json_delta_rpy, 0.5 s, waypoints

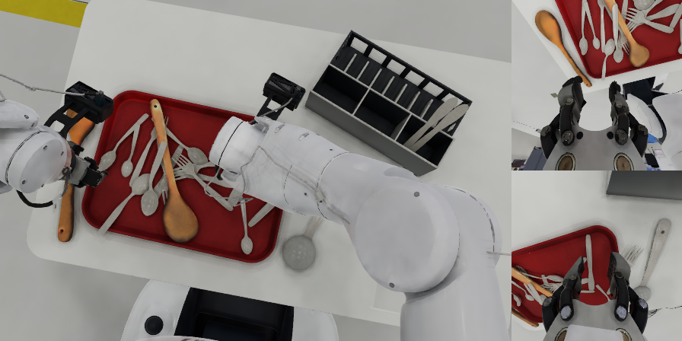R 444 4 76, 34 -10 -93, -27 -96 0, 44. L 300 300 191, 7 -2 -100, -28 -96 0, 45. Camera 227 -11 998, 16 4 -99, 22 -98 0

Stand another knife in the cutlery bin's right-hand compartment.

{"right": {"position": {"x": 0.3, "y": 12.0, "z": -5.0}, "rotation": {"roll": 1.7, "pitch": 5.9, "yaw": 0.6}}, "left": {"position": {"x": 0.6, "y": 12.8, "z": 3.1}, "rotation": {"roll": 0.0, "pitch": -0.1, "yaw": -0.2}, "grip": 0.38}}
